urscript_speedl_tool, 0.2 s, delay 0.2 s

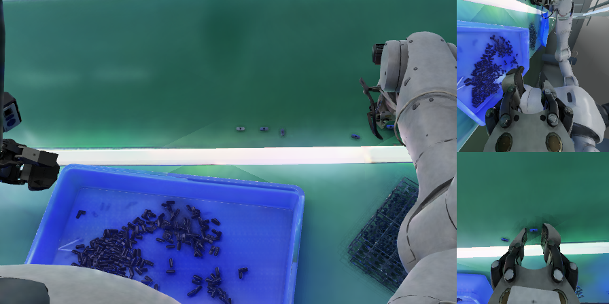R 219 841 578, 3 96 27, 99 0 -11, 29. L -355 649 410, 95 31 -1, 31 -95 0, 28. Camera 858, -10 84 54, 99 12 0

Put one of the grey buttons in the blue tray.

speedl(in_tool([0.002, -0.002, -0.012, 0.01, 0.01, -0.01]), a=5) # right
rq_move(255) # right
speedl(in_tool([0.000, 0.000, 0.000, 0.00, 0.00, 0.00]), a=5) # left
rq_move(195) # left
